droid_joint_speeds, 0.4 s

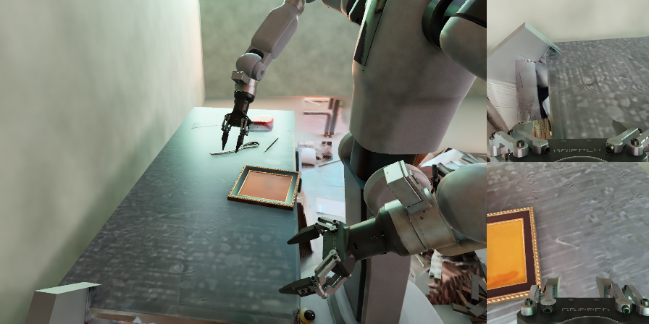R joints 49 22 -127 109 65 -4 -20, 396 -222 62, 27 57 -77, 89 -46 -3, 47. L joints 129 -72 -73 -137 -27 31 30, 295 334 130, 78 -22 -59, -26 -96 1, 102. Camera 367 689 531, -2 -87 -50, -100 2 0

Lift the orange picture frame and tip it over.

[-0.54, 0.35, 0.27, 0.11, -0.21, 0.31, 0.35, 0.55, 0.00, 0.00, 0.00, 0.00, 0.00, 0.00, 0.00, 0.00]
